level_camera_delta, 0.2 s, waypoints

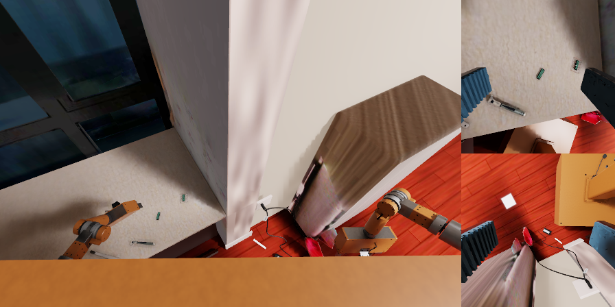R 431 863 169, 0 97 -25, -100 0 -2, 88. L -443 914 360, 5 86 51, 85 -30 42, 88. Base. Camera 1115, -1 81 59, 100 1 0

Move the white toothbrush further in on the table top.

R500500500500500500500 L453557464479478493500 B500500500
